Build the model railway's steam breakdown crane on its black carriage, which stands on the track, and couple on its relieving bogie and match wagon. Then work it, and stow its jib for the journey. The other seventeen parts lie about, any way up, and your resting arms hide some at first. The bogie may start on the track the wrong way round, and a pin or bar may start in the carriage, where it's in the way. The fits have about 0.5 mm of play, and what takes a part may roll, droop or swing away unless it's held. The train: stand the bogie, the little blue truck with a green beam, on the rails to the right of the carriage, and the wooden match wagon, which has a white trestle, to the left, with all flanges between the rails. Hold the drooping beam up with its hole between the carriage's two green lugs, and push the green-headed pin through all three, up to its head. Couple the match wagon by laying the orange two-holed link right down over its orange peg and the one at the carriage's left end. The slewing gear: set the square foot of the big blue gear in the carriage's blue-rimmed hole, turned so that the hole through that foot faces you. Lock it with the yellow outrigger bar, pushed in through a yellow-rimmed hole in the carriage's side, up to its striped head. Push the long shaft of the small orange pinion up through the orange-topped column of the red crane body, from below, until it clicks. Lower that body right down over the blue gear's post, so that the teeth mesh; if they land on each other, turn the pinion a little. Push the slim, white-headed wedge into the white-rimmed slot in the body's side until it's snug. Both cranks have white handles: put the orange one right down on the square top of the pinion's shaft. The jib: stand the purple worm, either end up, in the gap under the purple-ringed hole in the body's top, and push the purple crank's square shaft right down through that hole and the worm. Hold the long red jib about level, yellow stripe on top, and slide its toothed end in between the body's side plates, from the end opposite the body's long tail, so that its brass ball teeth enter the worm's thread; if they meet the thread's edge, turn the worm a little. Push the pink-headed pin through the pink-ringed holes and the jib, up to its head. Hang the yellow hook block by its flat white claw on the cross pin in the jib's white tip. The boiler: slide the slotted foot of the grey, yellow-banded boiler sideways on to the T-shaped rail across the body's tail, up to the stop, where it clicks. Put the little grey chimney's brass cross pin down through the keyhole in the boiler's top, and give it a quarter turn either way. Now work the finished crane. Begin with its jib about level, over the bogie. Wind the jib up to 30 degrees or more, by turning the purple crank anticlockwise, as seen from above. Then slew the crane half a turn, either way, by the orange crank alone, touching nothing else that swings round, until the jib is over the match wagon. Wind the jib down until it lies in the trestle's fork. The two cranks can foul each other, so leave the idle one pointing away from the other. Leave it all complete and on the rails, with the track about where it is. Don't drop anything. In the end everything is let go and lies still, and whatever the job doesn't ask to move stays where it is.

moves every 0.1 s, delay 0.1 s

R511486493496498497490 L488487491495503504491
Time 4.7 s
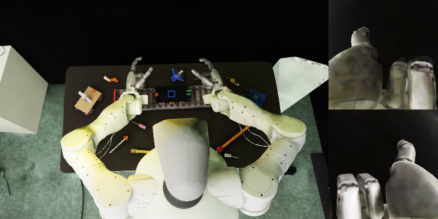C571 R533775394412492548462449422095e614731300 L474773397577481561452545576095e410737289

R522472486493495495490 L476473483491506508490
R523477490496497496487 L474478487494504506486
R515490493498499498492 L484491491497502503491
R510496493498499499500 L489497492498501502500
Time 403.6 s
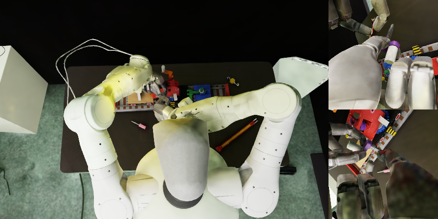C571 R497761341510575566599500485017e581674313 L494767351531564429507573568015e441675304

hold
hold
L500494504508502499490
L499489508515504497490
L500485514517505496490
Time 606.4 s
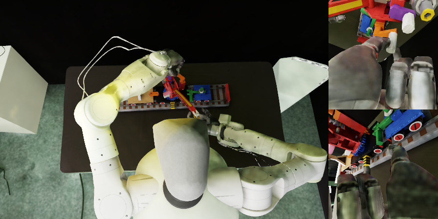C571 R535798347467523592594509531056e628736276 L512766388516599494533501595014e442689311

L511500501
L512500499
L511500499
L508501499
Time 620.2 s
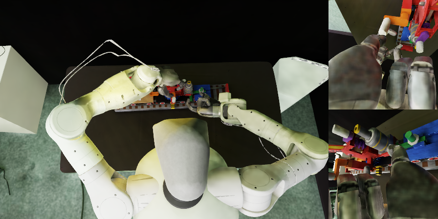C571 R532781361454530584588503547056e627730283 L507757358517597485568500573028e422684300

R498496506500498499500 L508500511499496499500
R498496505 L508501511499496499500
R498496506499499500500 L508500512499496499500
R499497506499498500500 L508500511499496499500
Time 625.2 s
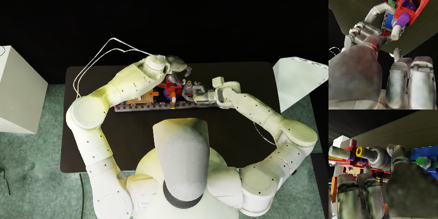C571 R526782374447535577582500557056e618732296 L517761374529594483549501587028e433691308

R498502502e498496505
R498502502e498496505
R499501503
R499503502
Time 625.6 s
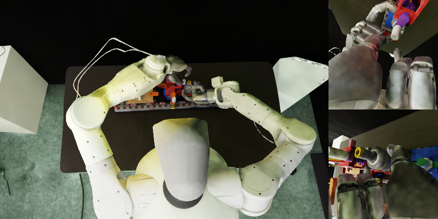C571 R525783375447535577582500557056e617731297 L517761374529594483549501587028e433691308

R499503502
R499502502
R499502502
R499502501
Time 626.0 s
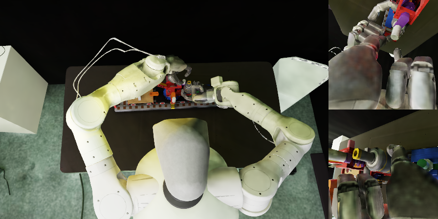C571 R525784376447535577582500557056e616732297 L517761374529594483549501587028e433691308

hold
hold
hold
R500500501501500500470
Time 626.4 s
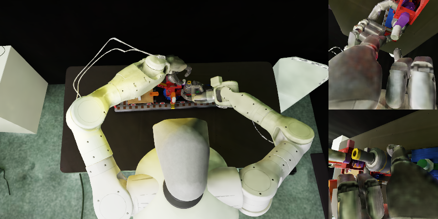C571 R525785376447535577582500557056e616732298 L517761374529594483549501587028e433691308

R500500501500500500470
R500500500500500500489
R500500499500499500491
R500500500500500500491
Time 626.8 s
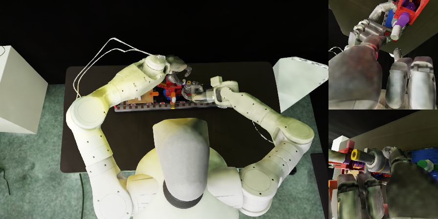C571 R525785376447535577582500557040e616732298 L517761374529594483549501587028e433691308

R500500500500500500491
hold
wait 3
L500502500
L500503500
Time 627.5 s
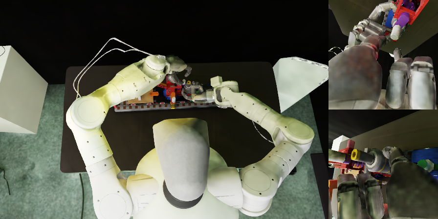C571 R525785376447535577582500557040e616732298 L517761374529594483549501587028e433691308

L500504501
L500504501
L500503500
L500503500
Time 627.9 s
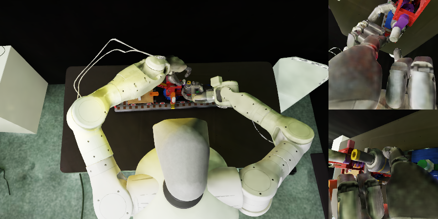C571 R525785376447535577582500557040e616732298 L517763374529594483549501587028e433692309

L500504500
L500504500
L500504501
L500503501
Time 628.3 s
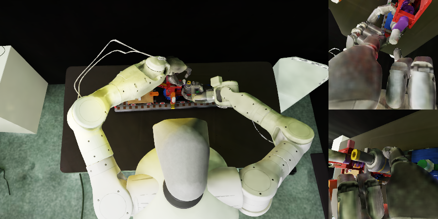C571 R525785376447535577582500557040e616732298 L517764374529594483549501587028e433693309

L500503500
L500503500
L501504500
L501504500
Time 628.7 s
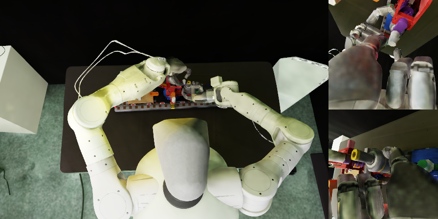C571 R525785376447535577582500557040e616732298 L517766374529594483549501587028e433693309

L500504500
L500503501
L500503501
L500504500
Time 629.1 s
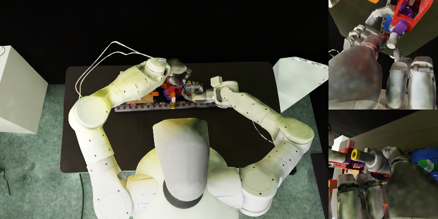C571 R525785376447535577582500557040e616732298 L517767374529594483549501587028e434694309

L500504500
L500502500
L500502500
L500503500
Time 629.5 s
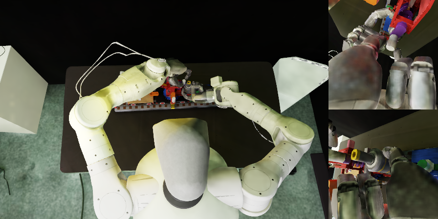C571 R525785376447535577582500557040e616732298 L517768374529594483549501587028e434695310

L500504500
L500503501
hold
hold
